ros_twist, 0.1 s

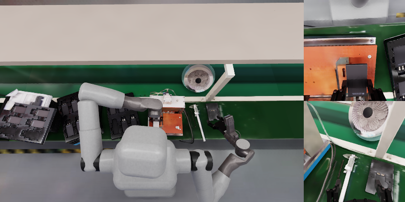R 263 -438 153, 76 32 -57, 38 -93 -1, 70. L 253 -52 158, -1 0 -100, 2 100 0, 42. Camera -7 -34 1206, 36 1 -93, 0 -100 -1

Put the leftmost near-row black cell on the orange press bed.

right_twist: {linear: {x: 0.000, y: 0.000, z: 0.000}, angular: {x: 0.00, y: 0.00, z: 0.00}}
right_gripper: {position: 0.070}
left_twist: {linear: {x: 0.010, y: -0.139, z: 0.001}, angular: {x: 0.00, y: 0.00, z: 0.00}}
left_gripper: {position: 0.031}
